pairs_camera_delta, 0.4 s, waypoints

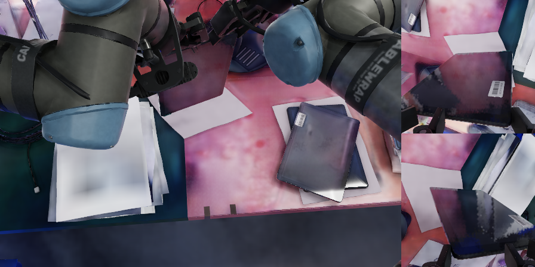R 46 -177 623, -50 31 81, -73 36 -58, 61. L -48 -138 607, 15 3 99, -93 34 13, 74. Camera 826, 0 -46 -89

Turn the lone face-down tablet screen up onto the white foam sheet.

R: position x=-15 y=+15 z=-20 rotation rx=-2.3 ry=+1.7 rz=+1.3 grip=-1 | L: position x=-13 y=+10 z=-18 rotation rx=-2.0 ry=+2.5 rz=+1.3 grip=-1
